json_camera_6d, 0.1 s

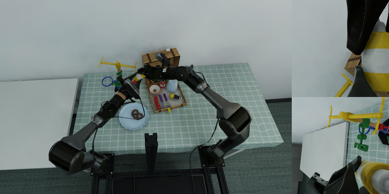R -13 -114 814, -75 -10 65, 60 31 74, 49. L -43 -97 833, 54 -72 45, 58 70 42, 34. Camera 981, -2 -50 -87
{"right": {"position": [-0.013, -0.114, 0.814], "rotation": [0.282, -0.944, 0.173, 0.598, 0.313, 0.738], "gripper": 0.049}, "left": {"position": [-0.043, -0.097, 0.833], "rotation": [0.609, -0.037, -0.792, 0.584, 0.697, 0.417], "gripper": 0.034}}

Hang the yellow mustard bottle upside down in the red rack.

{"right": {"position": [0.008, -0.110, 0.799], "rotation": [0.280, -0.945, 0.170, 0.602, 0.311, 0.736], "gripper": 0.050}, "left": {"position": [-0.043, -0.097, 0.833], "rotation": [0.609, -0.036, -0.792, 0.584, 0.696, 0.417], "gripper": 0.000}}
